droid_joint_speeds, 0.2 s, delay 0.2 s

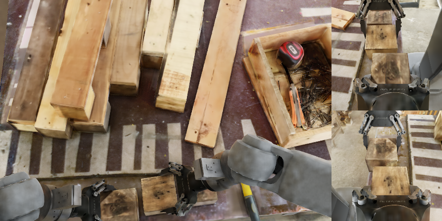R joints -39 45 -35 119 14 -40 -41, 260 43 50, -3 66 -75, 100 3 0, 85. L joints 135 15 -50 -125 -39 11 22, 235 148 47, 1 -57 -82, -100 -1 0, 84. Camera 98 44 979, 39 -4 -92, -10 -99 0

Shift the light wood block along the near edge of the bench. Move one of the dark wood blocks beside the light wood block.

[0.30, 0.26, -0.38, -0.15, 0.33, 0.00, 0.42, 0.56, -0.36, -0.46, 0.07, 0.34, 0.33, -0.20, 0.72, 0.58]
